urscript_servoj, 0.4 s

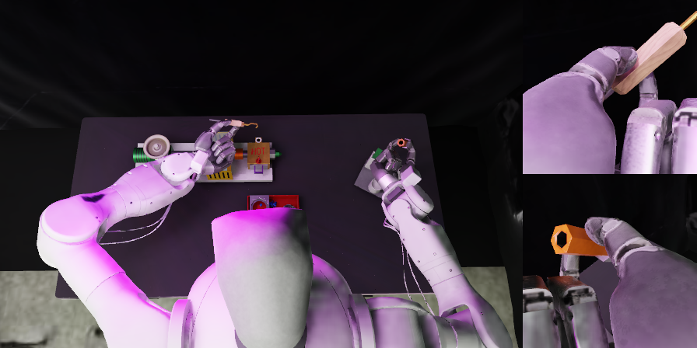R joints -1 -53 83 107 97 -10 17, 500 -403 193, 88 -44 18, -48 -76 44, 17, tips -47 -81 198, -45 -106 197, -28 -77 98, -6 -78 91, 12 -85 82. L joints 98 -44 -36 89 87 14 -7, 559 83 239, 64 -58 50, -1 -66 -75, 9, tips -42 89 191, -44 109 194, -26 79 99, -6 81 93, 13 86 83. Camera 22 17 1262, 35 -1 -94, -3 -100 0
servoj([-0.0097, -0.9256, 1.4401, 1.8625, 1.6908, -0.1790, 0.3046]) # right
rq_move(208) # right
set_thumb([-0.047, -0.081, 0.198]) # right
set_index([-0.045, -0.106, 0.197]) # right
set_middle([-0.028, -0.077, 0.098]) # right
set_ring([-0.006, -0.078, 0.091]) # right
set_little([0.012, -0.085, 0.082]) # right
servoj([1.7151, -0.7741, -0.6354, 1.5550, 1.5199, 0.2478, -0.1219]) # left
rq_move(230) # left
set_thumb([-0.042, 0.089, 0.191]) # left
set_index([-0.044, 0.109, 0.194]) # left
set_middle([-0.026, 0.079, 0.099]) # left
set_ring([-0.006, 0.081, 0.093]) # left
set_little([0.013, 0.086, 0.083]) # left

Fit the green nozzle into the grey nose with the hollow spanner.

servoj([-0.1141, -0.8444, 1.5317, 1.9000, 2.0329, -0.2291, 0.3672]) # right
rq_move(255) # right
set_thumb([-0.047, -0.080, 0.198]) # right
rq_move(255) # left
set_thumb([-0.042, 0.088, 0.191]) # left
set_little([0.013, 0.087, 0.083]) # left
